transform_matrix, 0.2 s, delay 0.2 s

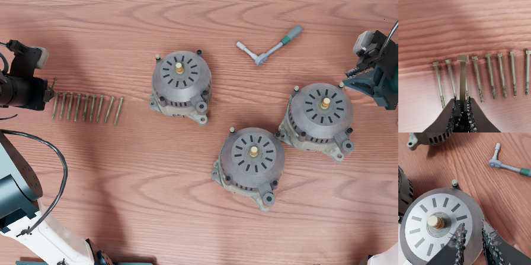R 381 -219 200, 30 69 -66, 91 -42 -3, 16. L 390 420 95, 40 -20 -90, -21 -97 12, 3. Camera -3 1 921, 35 8 -93, 5 -100 -7
right matrix: 0.298 0.908 0.296 0.381 0.585 -0.418 0.694 -0.219 0.754 -0.034 -0.656 0.200; gripper: 0.016
left matrix: 0.894 -0.212 0.396 0.390 -0.142 -0.970 -0.198 0.420 0.426 0.121 -0.897 0.095; gripper: 0.003

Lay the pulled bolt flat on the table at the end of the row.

right matrix: 0.234 0.939 0.254 0.397 0.648 -0.345 0.679 -0.224 0.725 0.006 -0.689 0.196
left matrix: 0.918 -0.097 0.384 0.396 -0.069 -0.994 -0.085 0.459 0.390 0.052 -0.919 0.054; gripper: 0.000
